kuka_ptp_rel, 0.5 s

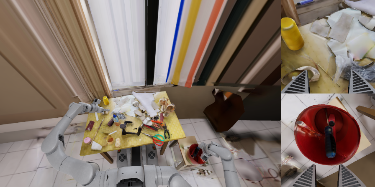R joints -157 -49 78 -113 -50 62 55, 220 -642 3, 29 -24 -93, 64 77 0, 45. L joints -19 71 96 -91 -90 61 -9, 655 310 146, 51 -29 -81, -43 -90 5, 79. Camera -77 -61 1121, 69 -3 -72, -6 -100 -3

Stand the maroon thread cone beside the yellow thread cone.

R: GRIP(45.6)
L: PTP_REL {A1 -8.38, A2 8.33, A3 5.12, A4 -15.60, A5 -3.37, A6 13.08, A7 -0.17}
L: GRIP(80.8)
